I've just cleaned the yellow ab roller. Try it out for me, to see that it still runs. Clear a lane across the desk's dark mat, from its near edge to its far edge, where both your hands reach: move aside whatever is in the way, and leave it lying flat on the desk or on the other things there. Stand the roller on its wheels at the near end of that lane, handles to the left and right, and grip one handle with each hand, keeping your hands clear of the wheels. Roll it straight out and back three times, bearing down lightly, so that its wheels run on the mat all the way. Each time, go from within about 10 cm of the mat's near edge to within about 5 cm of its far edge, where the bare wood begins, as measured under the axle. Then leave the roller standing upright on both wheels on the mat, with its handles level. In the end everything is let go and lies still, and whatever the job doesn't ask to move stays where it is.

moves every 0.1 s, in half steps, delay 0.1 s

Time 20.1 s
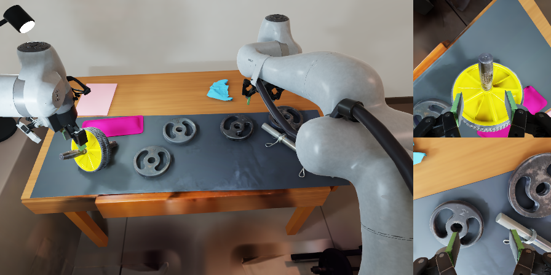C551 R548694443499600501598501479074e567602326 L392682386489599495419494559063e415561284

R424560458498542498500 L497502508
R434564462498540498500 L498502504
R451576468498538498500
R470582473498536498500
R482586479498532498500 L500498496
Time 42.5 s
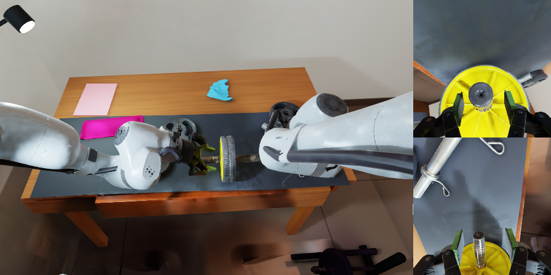C551 R556691380490596528504528404063e573557275 L505703384568569522497472596062e391596315

L500508498
L502506498
hold
hold
hold
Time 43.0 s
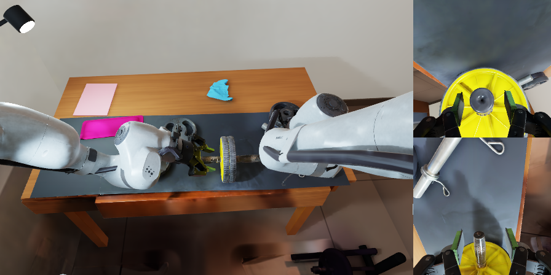C551 R556691380490596528504528404063e573557275 L505704384568570522497473596062e391597316

R488506503 L496500500501498508500
R474512506 L490500501499496514500
R449524512 L482498500500492528500
R427536520 L472494500499488540500
R432538522 L468488503502488542500
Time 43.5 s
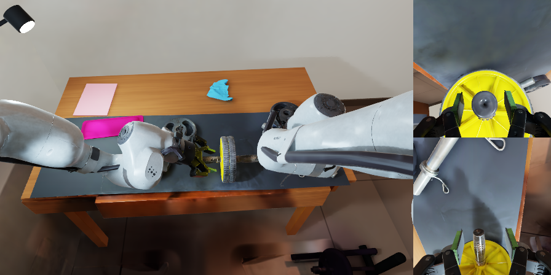C551 R553692380489596527505528404063e572558275 L505706384565573521497475597062e396594316

R436546528 L464478505504488544500
R448546529 L462474505505488540500
R454544528 L460478503503488536500
R460540526504504500500 L460482501503488532500
R468532521 L464486497502490524500
